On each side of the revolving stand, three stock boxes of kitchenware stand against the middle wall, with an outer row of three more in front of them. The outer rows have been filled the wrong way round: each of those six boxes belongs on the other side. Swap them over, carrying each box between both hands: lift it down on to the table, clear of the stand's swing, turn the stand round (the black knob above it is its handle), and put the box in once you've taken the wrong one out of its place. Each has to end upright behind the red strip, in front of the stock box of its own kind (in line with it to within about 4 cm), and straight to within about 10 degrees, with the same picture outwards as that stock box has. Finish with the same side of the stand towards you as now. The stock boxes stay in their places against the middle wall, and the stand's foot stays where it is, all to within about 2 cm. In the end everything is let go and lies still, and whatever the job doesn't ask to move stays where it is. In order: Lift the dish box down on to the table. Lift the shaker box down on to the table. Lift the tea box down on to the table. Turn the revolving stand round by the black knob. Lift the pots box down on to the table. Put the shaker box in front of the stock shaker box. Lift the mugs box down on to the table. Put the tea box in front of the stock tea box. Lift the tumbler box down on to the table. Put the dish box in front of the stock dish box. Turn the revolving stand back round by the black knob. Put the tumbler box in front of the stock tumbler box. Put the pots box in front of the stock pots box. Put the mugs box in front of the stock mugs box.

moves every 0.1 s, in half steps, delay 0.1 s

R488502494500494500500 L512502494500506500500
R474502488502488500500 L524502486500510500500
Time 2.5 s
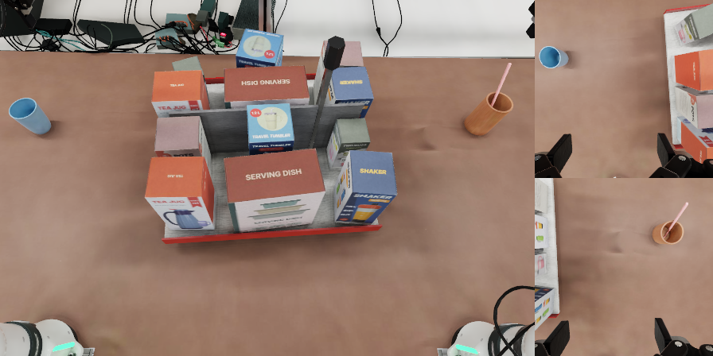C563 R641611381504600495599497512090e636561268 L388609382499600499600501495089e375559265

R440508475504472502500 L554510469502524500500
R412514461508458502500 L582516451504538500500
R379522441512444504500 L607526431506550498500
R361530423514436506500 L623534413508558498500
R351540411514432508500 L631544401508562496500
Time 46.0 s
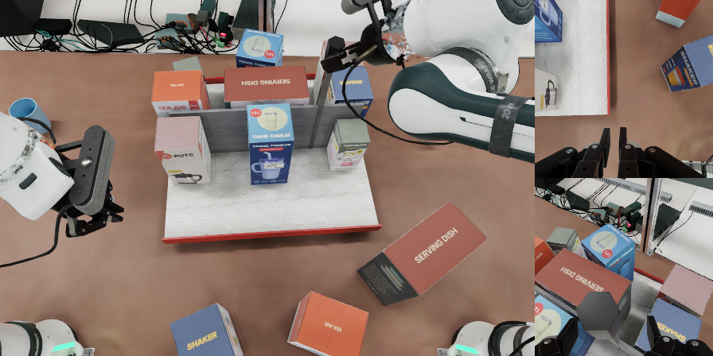C563 R541631388462576553583502556062e628559256 L439643303525597499504498400014e339572216

R480478498506500502486 L498498494504508494500
R482476492506500500487 L498500494504508494500
R490478496506500500500 L498498494504508494500
R492482496506500500500 L498500492504506496500
R492482494 L498498492502504496500
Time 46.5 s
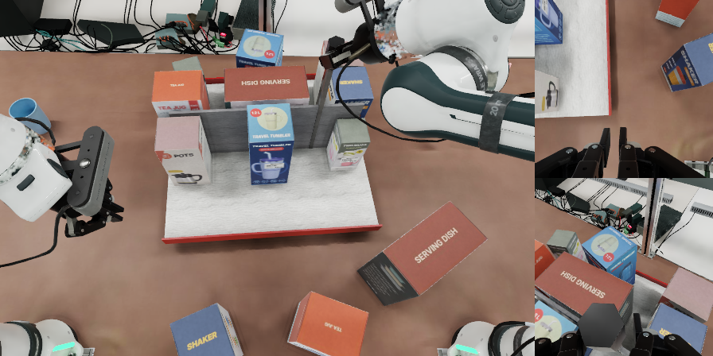C563 R540630389462576553583502556048e626559258 L439643303526597500501499400014e339572215

R492482494 L500498494
R494486492 L502498496
R496490492
R498496490 L504500500
R502498490500500500491 L504500500
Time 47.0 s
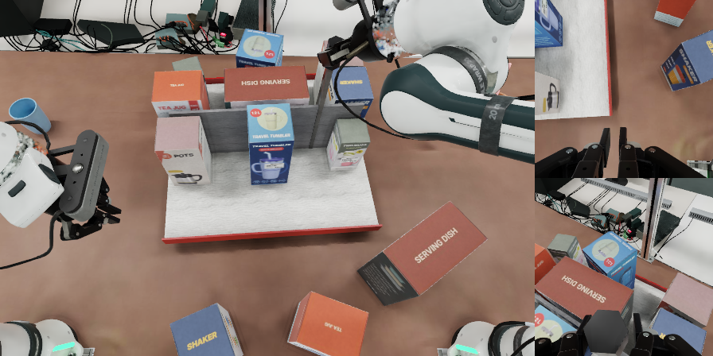C563 R538628389462574555583501556048e626559258 L438643302527596501500501400014e337574213

R502500492500500500491 L506500500
R504502494500500500492 L506500500
R504504494 L506500498
R504504494 L504500500
R504504494 L504502500
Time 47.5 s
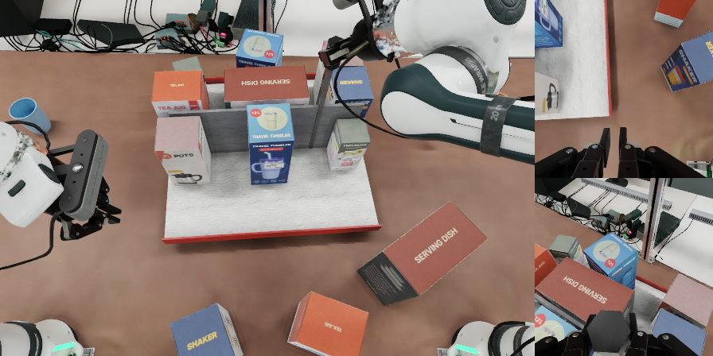C563 R538628389462574555583501556039e627559257 L438643302528596500501500400014e337574213

R504502496
R502502496
hold
hold
R498500502500500500491
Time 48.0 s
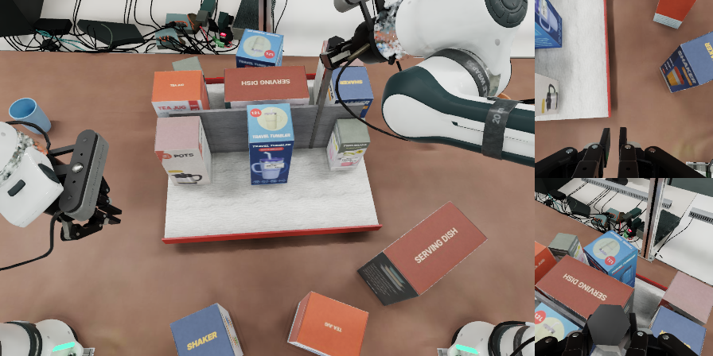C563 R539628388462574555583501556039e627559257 L438643302528596500501500400014e337574213

R498500502500500500491
R498500502500500500491
hold
L502496502
L502496502
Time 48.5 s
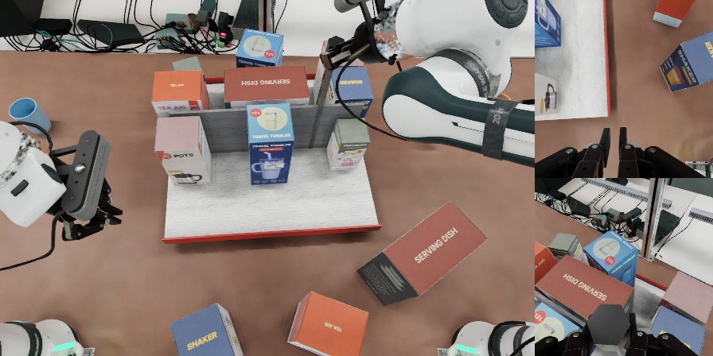C563 R539628388462574555583501556038e627559257 L438644302527596500500500400014e338573214

L502496502
L500496502
L500496500
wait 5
R498504474498498498490
R497508444496496498490
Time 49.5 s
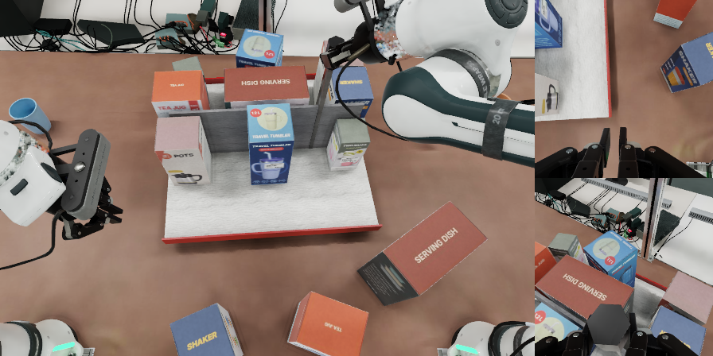C563 R539628388462574555583501556038e627559257 L439643302527596500500500400014e338573214

R493508426494494498490
R489510410494492498490
R483510396494490500490
R477510388494488500490
R469508380494486500490
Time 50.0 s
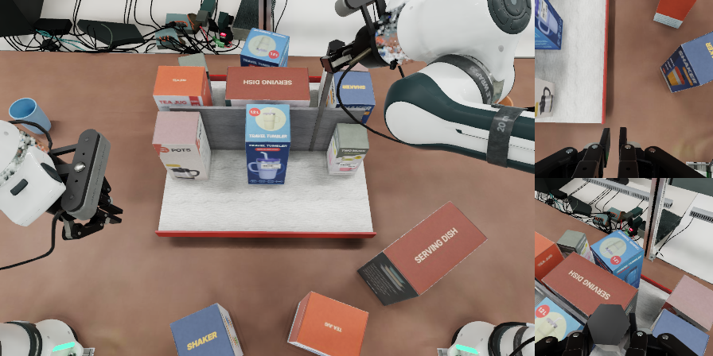C563 R539628384462574555582501557038e628558254 L438643302527596500500500400014e338573214

R463506374494482500490
R453506370496480500490
R443504367496478502490
R433502367496476502490
R423502367496476502490
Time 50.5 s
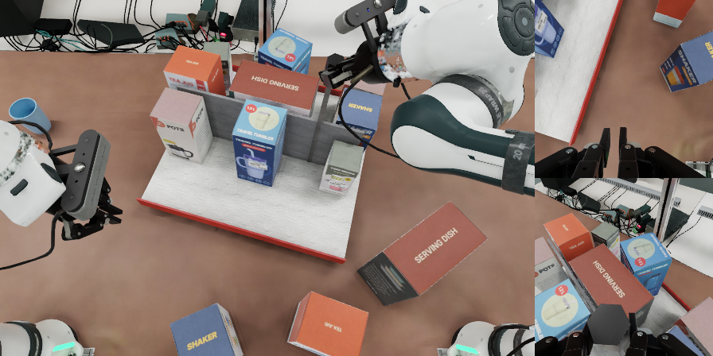C563 R537628373459574553580501561038e631557248 L438643302527596500500500400014e338573214

R409500373496474502490
R397498379496474504490
R381498389496472504490
R367496399496472504490
R359494407496472506490
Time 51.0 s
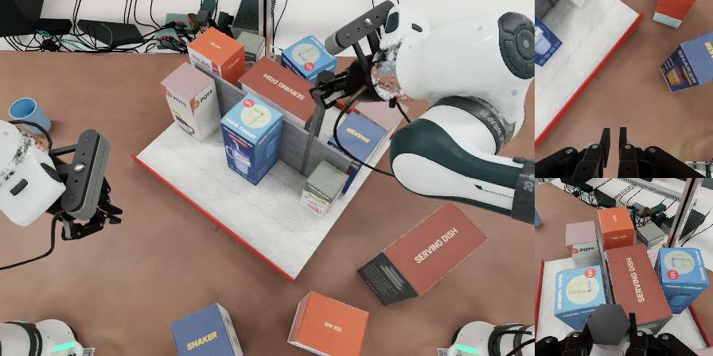C563 R530628363456575550575500566038e632557244 L438643302527596500500500400014e338573214

R351494415498472506490
R345492426498472508490
R341492434498474508490
R337490448498474508490
R338488458498476508490
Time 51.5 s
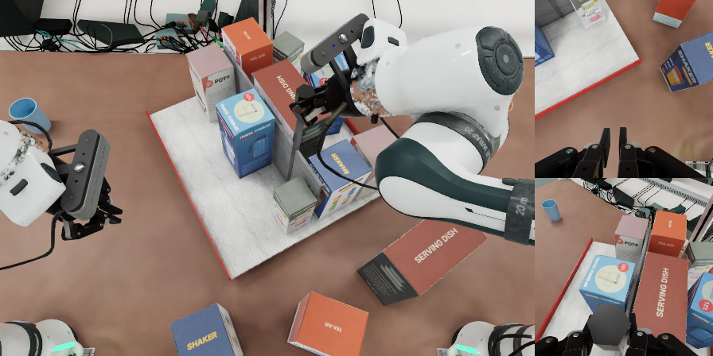C563 R519628354452575546569500572038e631557245 L438643302527596500500500400014e338573214

R338488470498478508490
R340488482498480510490
R342486494498482510490
R346486506498484510490
R350486517500488510490
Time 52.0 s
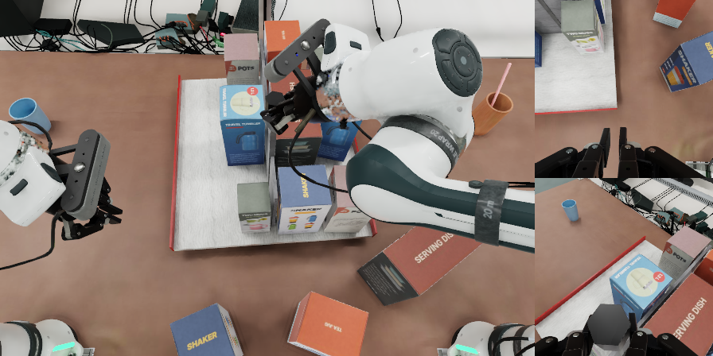C563 R504628351449575542563500578038e625558251 L438643302527596500500500400014e338573214

R352484527500490510490
R358484539500492510490
R364484551500492510490
R373484561502494510490
R379484571502496510490
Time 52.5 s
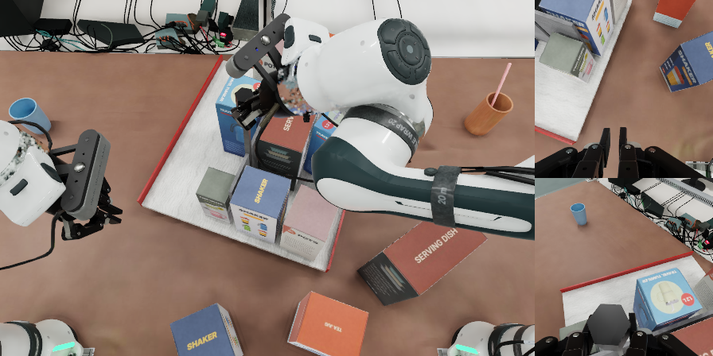C563 R490628354447575540561500579038e617561260 L438643302527596500500500400014e338573214

R389484583504498510490
R395486591504500508490
R405486601504502508490
R413486609506502508490
R423486617506502508490
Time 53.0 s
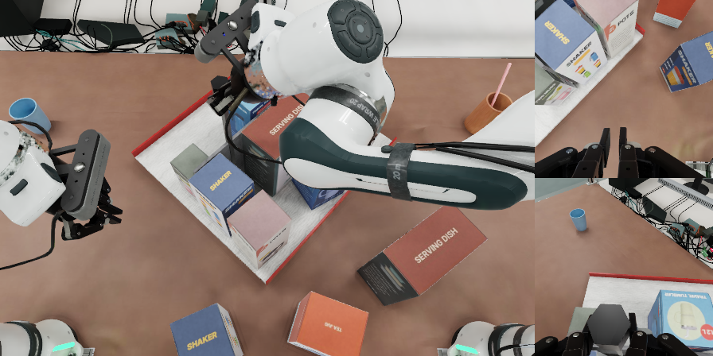C563 R480628362448575541561500579038e609566269 L438643302527596500500500400014e338573214

R431486623506504506490
R443488629508506506490
R453488634508506506490
R465488638508508506490
R475490640508508504490
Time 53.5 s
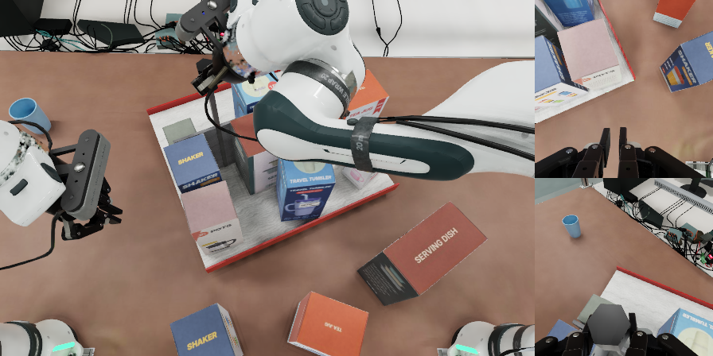C563 R473628374449575542563500578038e601573277 L438643302527596500500500400014e338573214

R483492632506508504490
R491492624506508504490
R501494590504506502490
R509496556500504502490
R502498530500500502490
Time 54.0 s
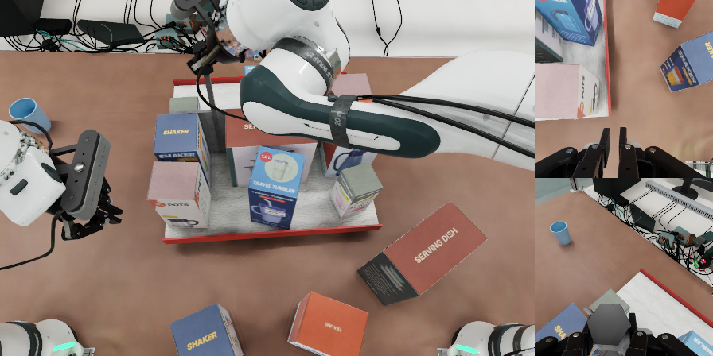C563 R471628384450575544566500575038e597579282 L438643302527596500500500400014e338573214

R496500510
R496500506
R496500506
R496500506
R496500506
R496500506
R496500506
R496500506
R496500506
R496500506
R496500506
R496500506
R496500506
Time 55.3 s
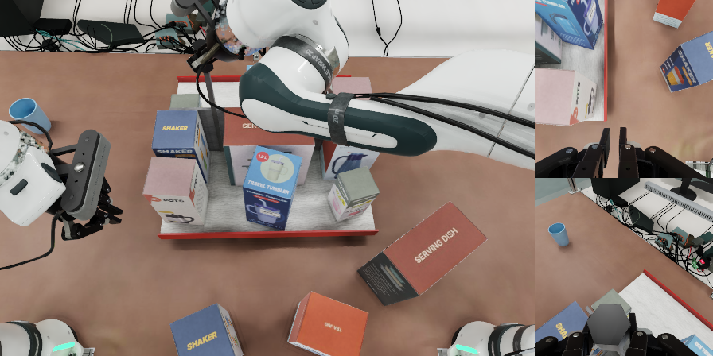C563 R471628385450575544566500575038e597580283 L438643302527596500500500400014e338573214

R496500506
R496500506500498502538
R496500506500496502538
R496500506500496502538
R496502502498498502526
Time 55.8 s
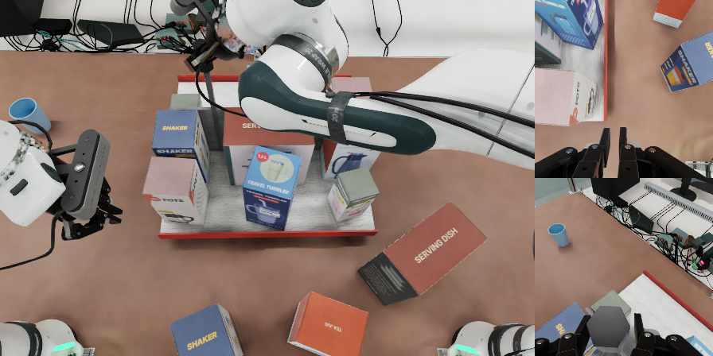C563 R471627386449574544565500576063e596580283 L438643302527596500500500400014e338573214

R498506498498498500513
R500506492
R500502492
R502500494
R504500496
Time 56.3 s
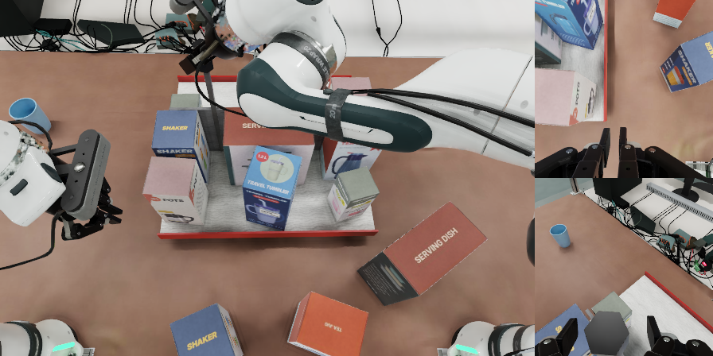C563 R470628386449574543565501576076e596580284 L438643302527596500500500400014e338573214

R506500496
R506500496
R506500496
R508496494
R512490490
R526470480
R538452470 L500498500
R550424450498498498500 L500482508
R561406429498494494500 L498466514500500502500
R557404409494486490500 L494434532500502504500
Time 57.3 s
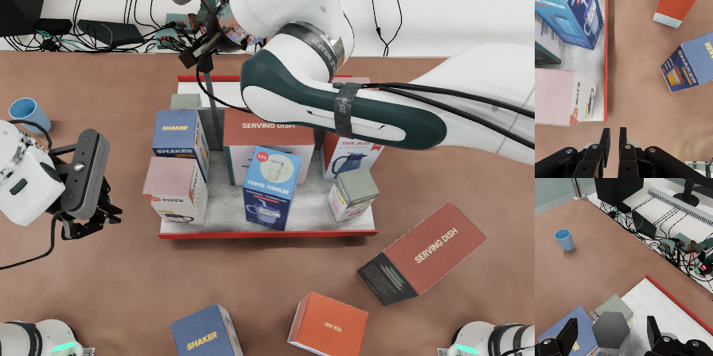C563 R472619383447573542563502577076e599577281 L438642302527596500500500400014e338573214

R549412396492478486500 L492410548500504508500
R531450392492472484476 L489394568500506512515
R515486394492468482476 L487390586502508516515
R503534398492464482460 L483412600502510518530
R495564402492462482467 L481436606502510520518
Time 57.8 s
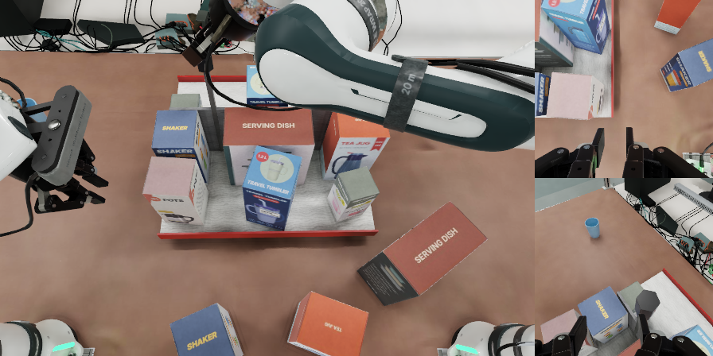C563 R473608362446580526545501589045e605570274 L437621311524597499500499400036e344568220

R495590404492462480463 L481484608502510520522
R497602404494464480477 L479520606502510522510
R495618404496464480489 L479570602502512522507
R495628406496464480500 L477604598502512520500
R495638414496466482500 L479628592504510518500
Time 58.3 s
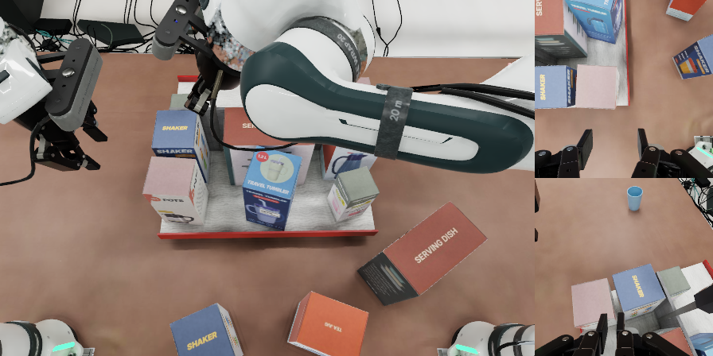C563 R470625345450586511523501597015e604570274 L435626325516599497497498400052e353562230

R493644426498470484500 L479642584506510516500
R493644448498478490500 L481648562506510512500
R492644466500486494500 L482646544506510510500
R496634484500494496500 L482636526508508508500
R498626494 L482624516508508506500
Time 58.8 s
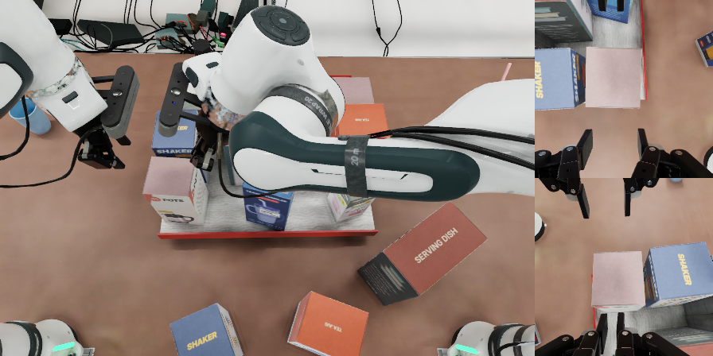C563 R469651334456590502508502600015e601572275 L434651336510599496496496400052e362559240

R500604500 L484604510508508504500
R500588504 L484588508508510504500
R500562504 L486564508508510504500
R502544504 L486546508508508502500
R502524504 L488528508506508502500
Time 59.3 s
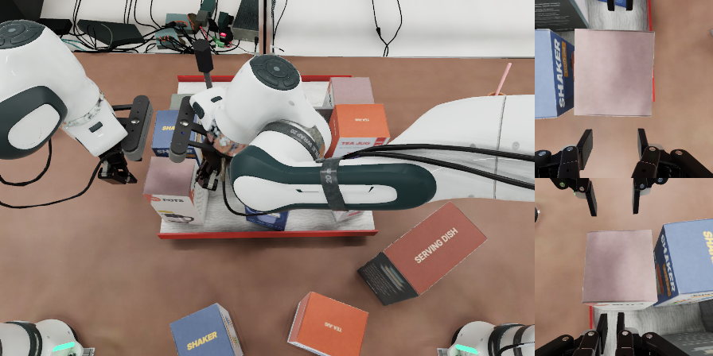C563 R469666333456590500507503600015e599575278 L434666336509600497496497400052e365558244

R502514504 L488516508506508502500
R502508506 L488510508506508502500
R502508506 L490508508506508502500
R502508506 L490508508506508502500
R504508504 L490508508506508502500
R504508504 L490508506506508502500
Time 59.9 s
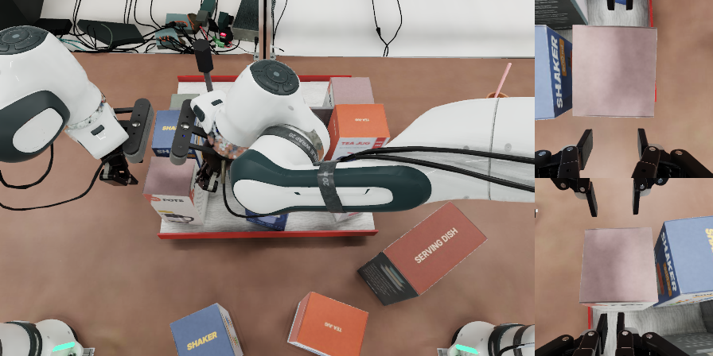C563 R469667334456590501507502600015e598576279 L433667337509600497494498400052e365558244

R504506502 L494508502504506502500
R504502502 L498504498
R504500502
L502498498
L502496498
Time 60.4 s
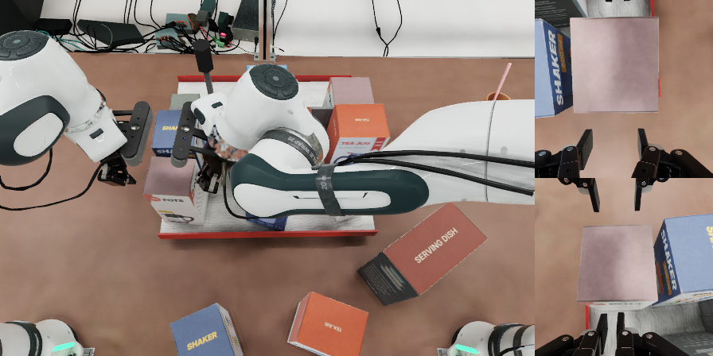C563 R469668334456590502507501600015e598576278 L432669337508600499491500400052e365558244

L502496498
hold
hold
hold
hold
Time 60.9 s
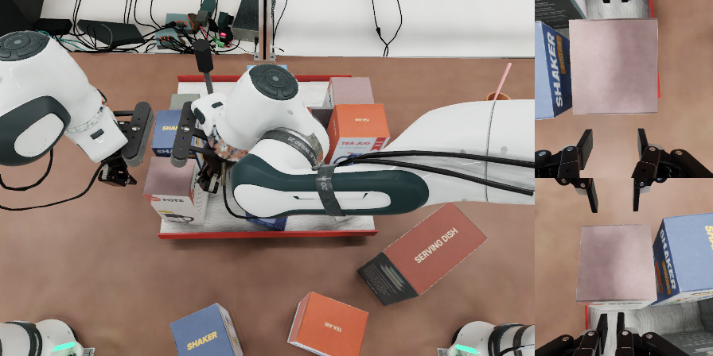C563 R469668334456590502508501600015e598576278 L432669337508600499491499400052e365558245

hold
R500514502 L500526500
R500530506502498500500 L500556500
R498552508 L500598498
R496570508 L500632498
R486570508 L506632498
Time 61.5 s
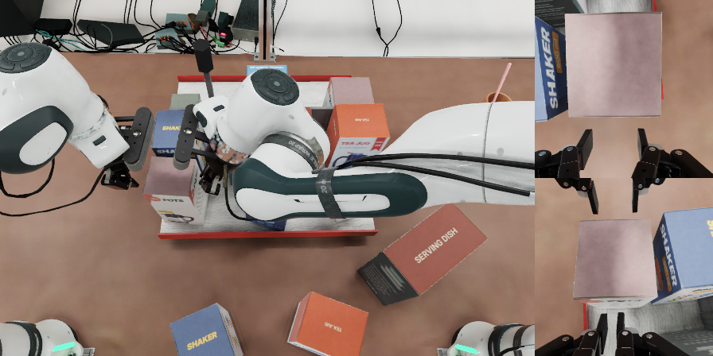C563 R470672334457590503508500600015e597577279 L432677337509600501492502400052e367558247

R476564508 L514618500
R468542508 L524576502
R462524506500498504500 L532542502
R464508508 L528518502
R468502510 L524506504496496496500
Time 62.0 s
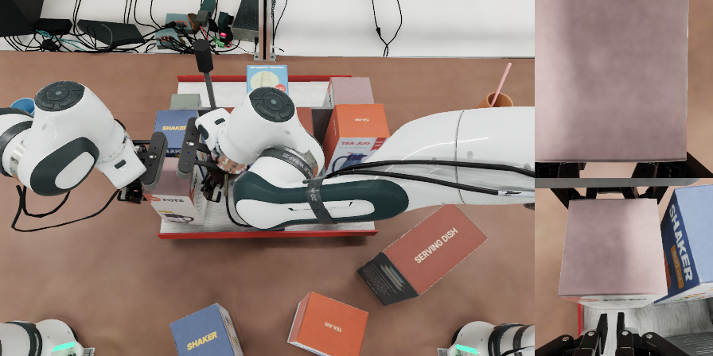C563 R468680334456590503508500600015e595579281 L433691336507600501490501401052e373558254

R474504510 L518504504496494496500
R478506512 L516506504496494496500
R480508510 L516506502496494496500
R480510510 L514506502496494496500
R482510508 L512506502496496498500
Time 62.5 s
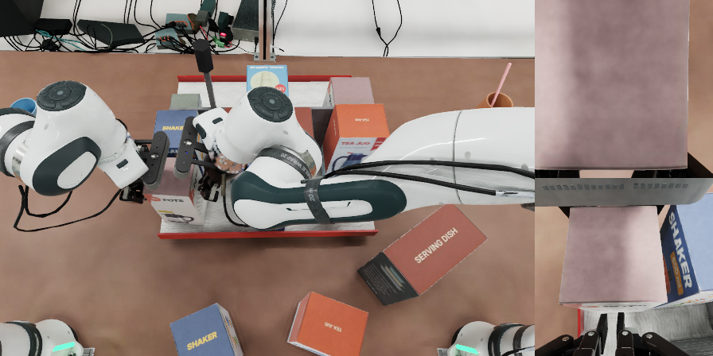C563 R467679334456590503508500600015e594580281 L434690336508600501491501400052e374558255

R486508506 L510508504
R492504504 L506508504
R496500500 L502506504
R496498498 L502502502
hold
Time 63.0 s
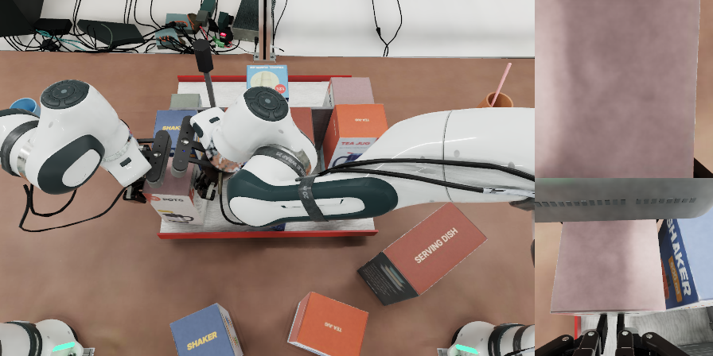C563 R465680335455589503508500600015e593582282 L435691337508600499493500400052e375558256

hold
L502496498
hold
hold
hold
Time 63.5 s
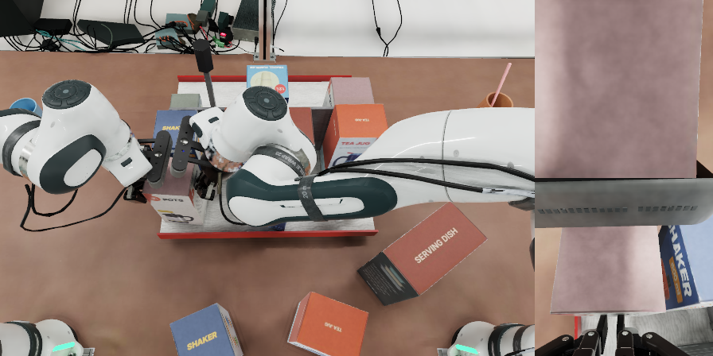C563 R465680335456590503507500600015e593582282 L436692337508600499492500400052e376558256

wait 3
R488492498502500502500 L514494498500500498500
R476488496502500506500 L524490498502500496500
R464482496502500508500 L536488498502502494500
R454478494502500512500 L546484498504502494500
R454472494502500512500 L546480498504502494500
R452468494502500512500 L548474498504502494500
R452450494500500514500 L548458498506500494500
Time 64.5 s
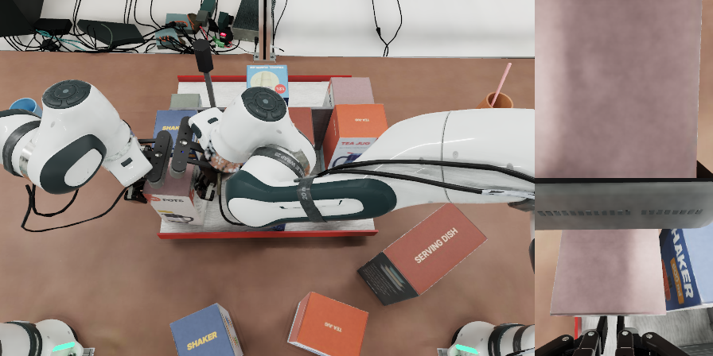C563 R465680335456590503507500600015e593582282 L436691337508600499492500400052e375558255

R452434494500502514500 L548440500506500492500
R450418492502502514500 L544424500508502492500
R448408489502504514500 L542410496508504492500
R446398483504506514500 L536404486508508492500
R444396477504512514500 L528404476508514492500
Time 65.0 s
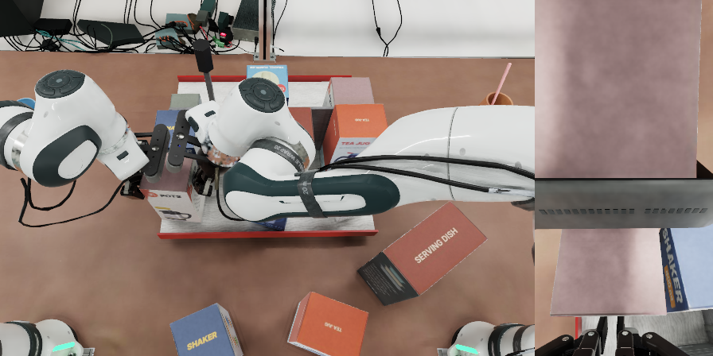C563 R464674336456590503507500600015e593581281 L435685337509600498492498400052e372558253

R436402473504518516500 L516414462508520494500
R430412473504524518500 L504424452506526494500
R418430473504532520500 L491444440506532496500
R408446479506536522500 L483460430504536496500
R402460475506540522500 L475476424504540496500
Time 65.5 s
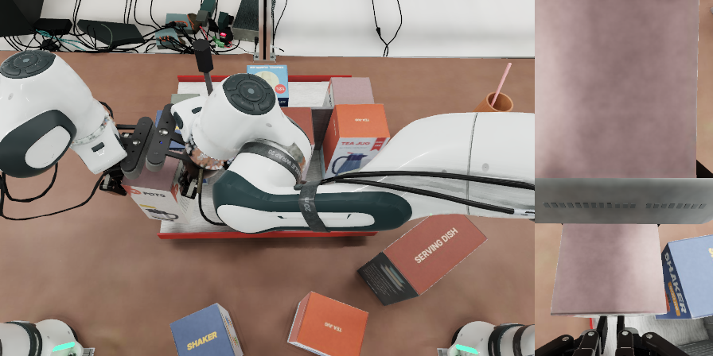C563 R458664329456589509520499598015e592578275 L430675334509599496480498402052e365558245

R398468475506540524500 L471486420504542496500
R396472475508542522500 L469490418504542494500
R396476479508542522500 L465494416504542494500
R392478483508544522500 L463496416502544494500
R392478487510544522500 L461498414502544496500
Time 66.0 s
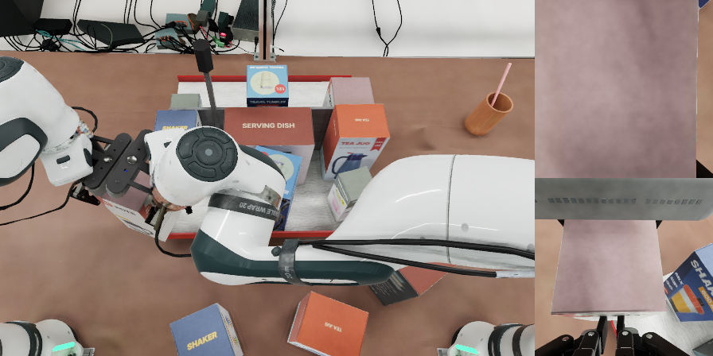C563 R446664315457587522542498591015e584581266 L420675327509599494457498410052e357560237

R394480491510542522500 L461502414502544496500
R398482497512542520500 L463506414502542496500
R406488503512540518500 L467516418502540496500
R414492509514540516500 L471526422502538496500
R426504517512534516500 L477546430500532498500
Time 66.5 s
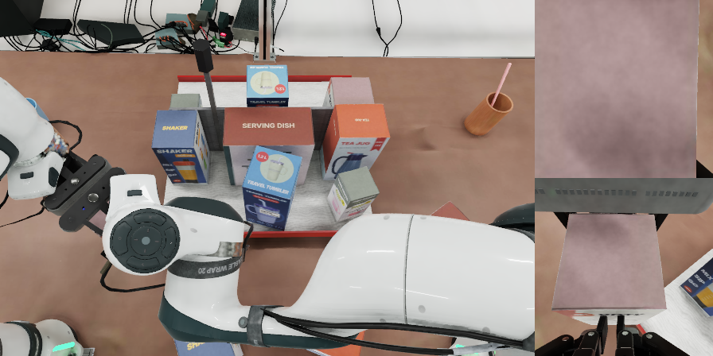C563 R433665302459585534562498578015e574588256 L410676320507599492437498423052e350563230

R436512525512528516500 L479562438496528502500
R454528534510520514500 L489574446496520502500
R470540542508516512500 L498582452498514500500
R481548552508512510500 L506592458498510500500
R487554558506508510500 L510596462498508500500
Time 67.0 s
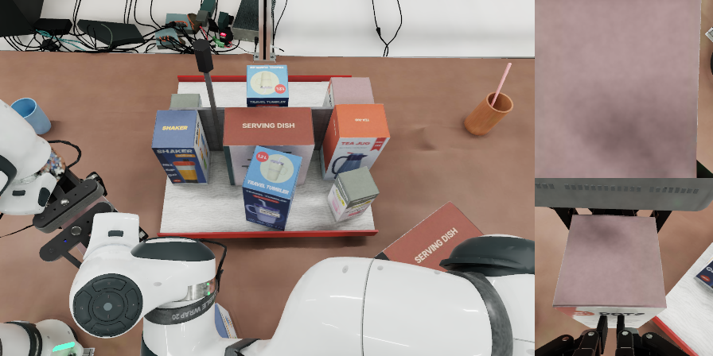C563 R427674295462583540570498571015e567597251 L406685315507599490429498430052e349563231

R487554562506506510500 L510596464498506500500
R485552564506506510500 L512594464
R487544564506506512500 L512586464
R487536564506506512500 L514578462
R489526562506506510500 L512564462
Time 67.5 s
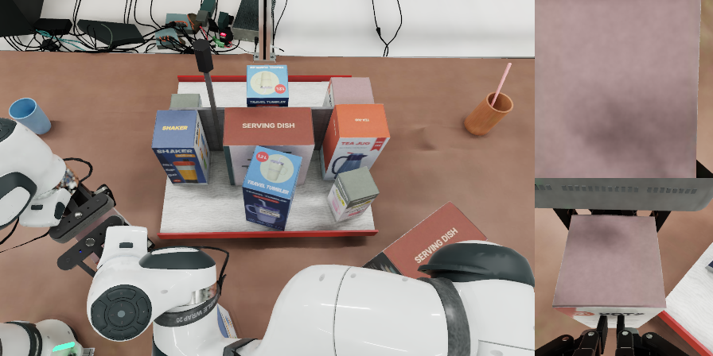C563 R426688295462583540570498571015e564602251 L405699315506599491429498430052e355560239

R493518560506506508500 L512554462498504500500
R498510548504506506500 L508534468500502500500
R504506536500506504500 L504520476
R516498506498504504500 L488502504504500500500
R530496476 L474492532506500498500
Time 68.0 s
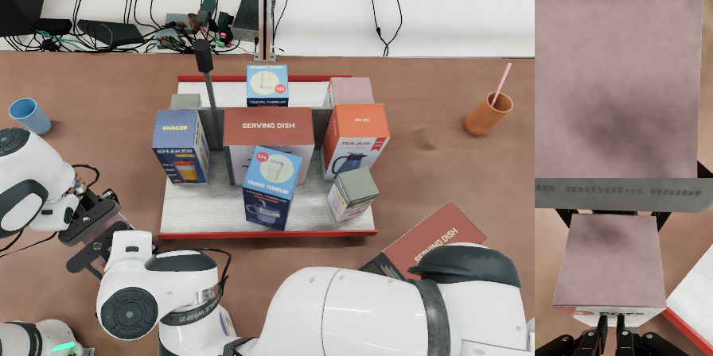C563 R426693294461583539570499572015e563605251 L405704316505599491429498430052e359559245

R532496478 L476492532506500498500
R536496488496506502500e520458500 L476496524
R540492508496506500500e520460506 L480504508
R540488522496508498500 L482508496
R538488526496508498500 L484510492
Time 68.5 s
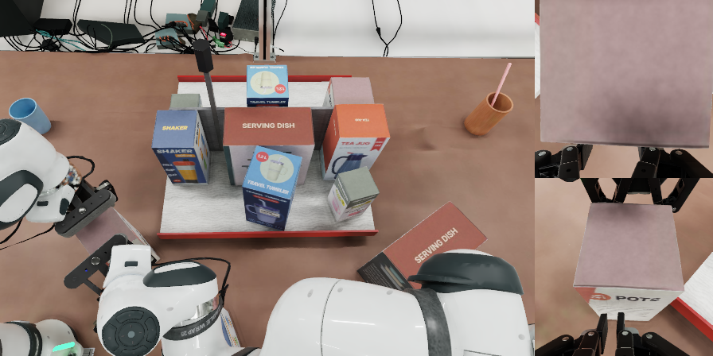C563 R425694289460583539569499572015e564603250 L404702321507600493429500429052e358559245

R538488524496506498500 L484510492
R538494522496506498500 L484510492
R534504512496504496500 L488508492
R530516502496502496500 L494506492
R522524494 L498504496
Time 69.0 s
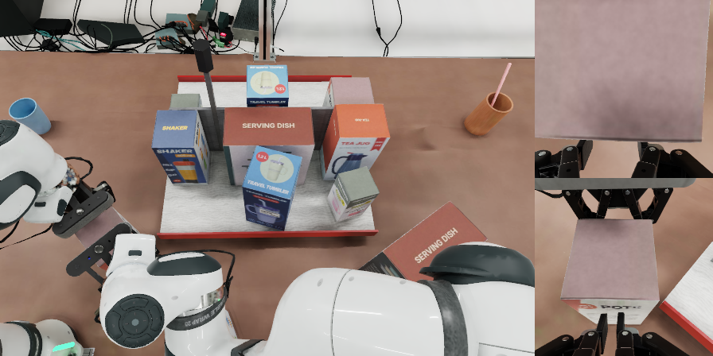C563 R428689293460583539571501570015e565600251 L402703320506600493429499430052e358559245

R512526494
R504518498
R496508502
R492500504
R492498504
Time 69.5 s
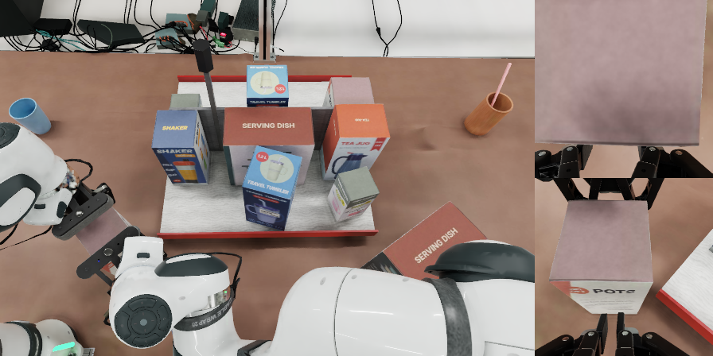C563 R431693292462584538571500571015e566599251 L402703320506600493428500430052e358559245

R492498504
R492498506
R492498506
R492498504
R492500504
R494502502
R496504502
R496506502
